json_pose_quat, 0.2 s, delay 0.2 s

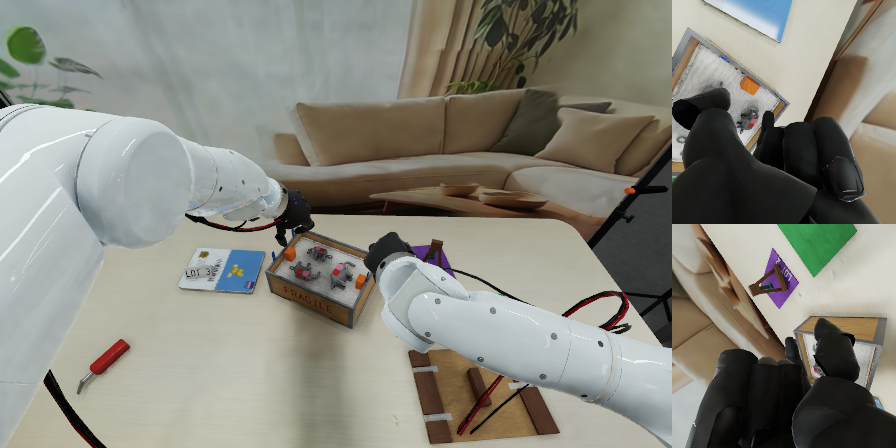R 475 -128 178, 18 -13 -97, -98 -9 -17, 35, tips -10 -130 194, -8 -173 192, -20 -127 109, -5 -129 101, 11 -125 93. L 611 114 153, -12 15 -98, 89 -43 -17, 44, tips -32 107 193, -32 162 189, -33 122 110, -15 126 104, -3 128 97. Camera 82 -11 704, 72 1 -70, 0 -100 -1
{"right": {"position": [0.475, -0.128, 0.178], "rotation": [0.014, -0.728, 0.676, -0.113], "gripper": 0.035, "thumb": [-0.010, -0.130, 0.194], "index": [-0.008, -0.173, 0.192], "middle": [-0.020, -0.127, 0.109], "ring": [-0.005, -0.129, 0.101], "little": [0.011, -0.125, 0.093]}, "left": {"position": [0.611, 0.114, 0.153], "rotation": [0.096, -0.845, -0.527, 0.009], "gripper": 0.044, "thumb": [-0.032, 0.107, 0.193], "index": [-0.032, 0.162, 0.189], "middle": [-0.033, 0.122, 0.110], "ring": [-0.015, 0.126, 0.104], "little": [-0.003, 0.128, 0.097]}}

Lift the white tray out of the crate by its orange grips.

{"right": {"position": [0.495, -0.106, 0.188], "rotation": [0.039, -0.718, 0.683, -0.125], "gripper": 0.038, "little": [0.011, -0.125, 0.092]}, "left": {"rotation": [0.096, -0.845, -0.525, 0.008], "gripper": 0.046}}
